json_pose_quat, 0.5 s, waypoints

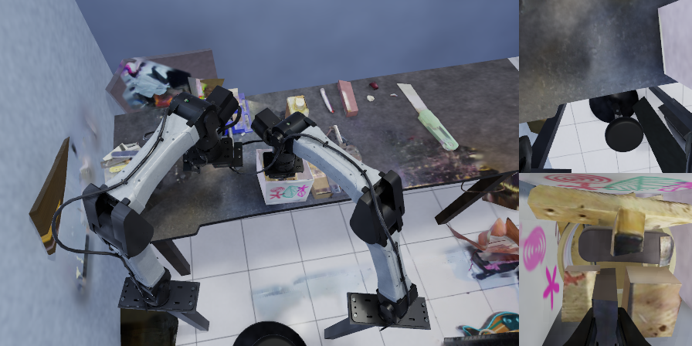R 326 -5 135, 13 3 -99, 17 -98 0, 14. L 288 164 220, 11 -6 -99, 11 -99 7, 98. Camera -142 26 927, 51 3 -86, 7 -100 0
{"right": {"position": [0.326, -0.005, 0.135], "rotation": [0.007, -0.994, -0.087, -0.067], "gripper": 0.014}, "left": {"position": [0.288, 0.164, 0.220], "rotation": [0.031, 0.996, 0.059, 0.053], "gripper": 0.098}}

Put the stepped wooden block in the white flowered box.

{"right": {"position": [0.325, -0.005, 0.135], "gripper": 0.025}}
